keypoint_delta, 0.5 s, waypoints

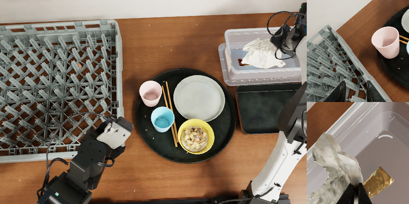R 453 773 532, 18 84 52, 75 22 -62, 6. L -113 676 211, 22 41 89, 79 45 -41, 23. Camera 885, 0 93 37, 100 0 0

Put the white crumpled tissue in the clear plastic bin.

R497518502503502495495499503 L500500500497498502504502498
